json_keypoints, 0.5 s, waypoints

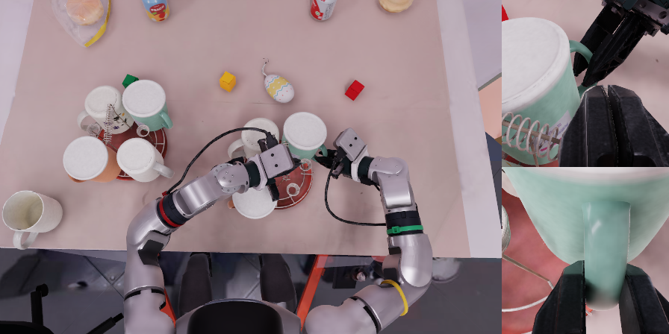R 361 -195 93, 42 67 -62, 76 -63 -16, 15. L 325 -121 171, 30 -86 -41, -95 -32 -2, 2. Camera 137 -5 853, 26 -3 -97, -2 -100 2
{"right": {"points": [311.5, -274.6, 167.8, 348.3, -183.8, 96.3, 374.7, -205.5, 90.7]}, "left": {"points": [288.0, -18.0, 219.8, 314.0, -125.1, 170.9, 335.0, -117.9, 171.4]}}

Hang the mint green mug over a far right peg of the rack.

{"right": {"points": [308.8, -272.9, 154.0, 356.5, -188.0, 83.2, 372.0, -200.5, 81.5]}, "left": {"points": [290.9, -14.1, 216.6, 317.9, -119.3, 164.5, 338.9, -111.6, 164.6]}}
